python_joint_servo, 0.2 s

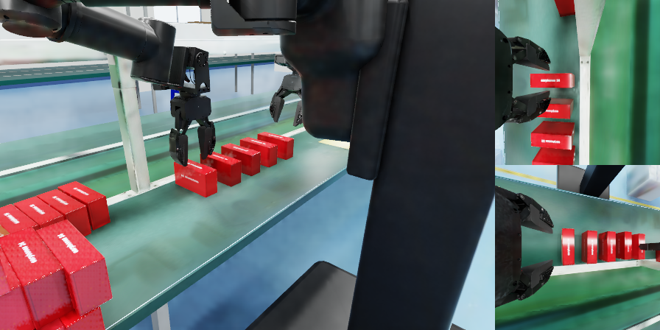R joints 103 -86 -88 -130 -25 25 56, 307 -299 96, 0 40 -92, 100 -1 0, 69. L joints 86 133 69 -126 163 7 72, 308 100 80, 0 -1 -100, 1 -100 1, 53. Camera -286 584 375, 60 -70 -38, -76 -65 1
right.servo_j([1.802, -1.502, -1.531, -2.260, -0.436, 0.432, 0.985])
right.gripper.move(0.069)
left.servo_j([1.501, 2.320, 1.206, -2.207, 2.847, 0.119, 1.264])
left.gripper.move(0.053)

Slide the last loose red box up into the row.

right.gripper.move(0.070)
left.servo_j([1.464, 2.317, 1.200, -2.225, 2.879, 0.120, 1.273])
left.gripper.move(0.054)
